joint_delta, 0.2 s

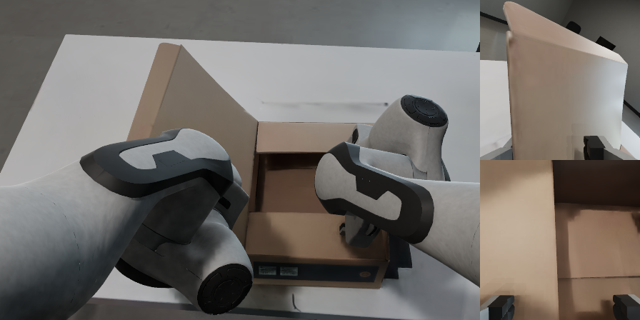R joints -6 48 18 -84 1 137 -43, 734 -123 123, 9 25 -96, 99 3 10, 77. L joints -10 19 -3 -120 111 142 -125, 648 163 232, 79 41 -46, 61 -62 50, 39. Camera 134 -5 926, 65 8 -76, 11 -99 -1

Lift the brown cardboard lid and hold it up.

R500500500500500500500501 L502501496501500499499502
